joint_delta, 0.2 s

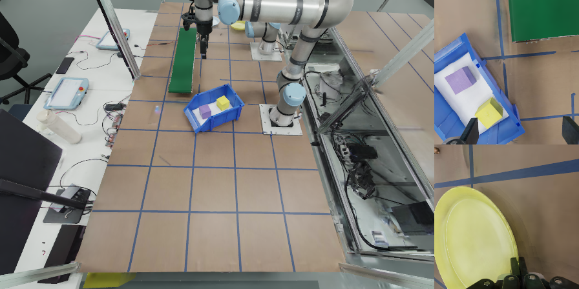R joints 7 -52 87 -86 -85 -86, 211 -836 33, 1 64 -77, 0 -77 -64, 4. L joints -92 -91 -88 -90 90 4, 495 219 355, -1 -1 -100, -8 -100 1, 88. Camera 455 1073 917, -4 -48 -88, -100 0 4

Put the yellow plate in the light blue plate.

R509474469555512514496
